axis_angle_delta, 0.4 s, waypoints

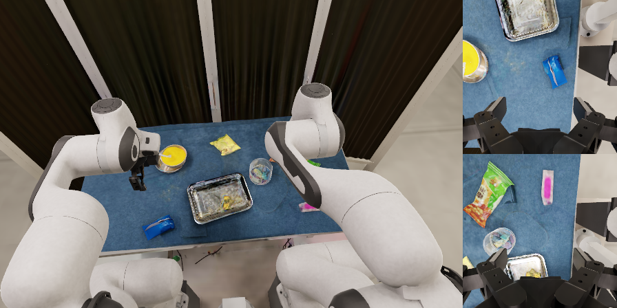R 329 -243 315, 0 -1 -100, -100 -2 0, 85. L 332 257 312, -1 1 -100, -100 1 1, 85. Camera -155 -12 1101, 57 -2 -82, -8 -100 -3

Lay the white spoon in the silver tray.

left position: 3.2 0.5 -2.0; rotation: 0.01 -0.10 -1.00 2.1; gripper: 5.0
